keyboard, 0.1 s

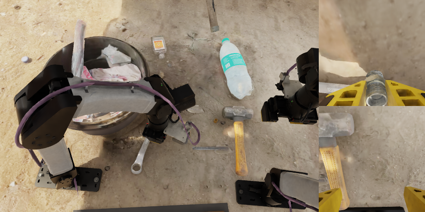R 355 604 282, 0 100 7, 100 1 -8, 68. L -7 691 270, 0 100 -2, -31 -1 -95, 20. Camera 734, 0 88 48, 100 1 0

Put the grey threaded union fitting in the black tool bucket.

L> d2 r6 w1 x19
